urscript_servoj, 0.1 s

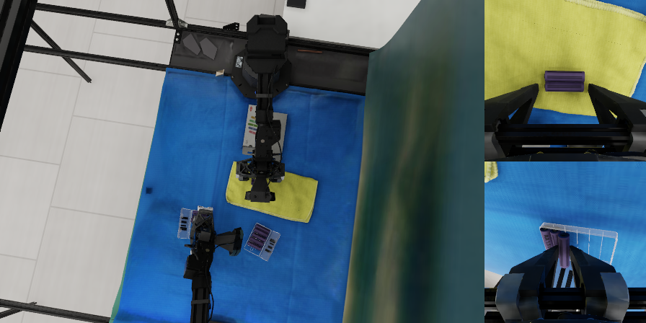R joints 13 12 34 22 23 84, -119 -77 29, -21 32 -92, -3 -95 -32, 12. L joints 8 10 31 -2 38 3, 49 95 27, 2 -19 -98, -99 -11 0, 65. Camera 25 -94 1302, -3 18 -98, 99 16 0
servoj([0.2262, 0.2069, 0.5958, 0.3813, 0.4099, 1.4701]) # right
rq_move(208) # right
servoj([0.1424, 0.1776, 0.5387, -0.0375, 0.6581, 0.0514]) # left
rq_move(7) # left

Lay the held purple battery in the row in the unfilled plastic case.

servoj([0.2205, 0.2072, 0.6052, 0.3751, 0.4112, 1.4766]) # right
rq_move(231) # right
servoj([0.1415, 0.1786, 0.5398, -0.0415, 0.6590, 0.0597]) # left
rq_move(0) # left
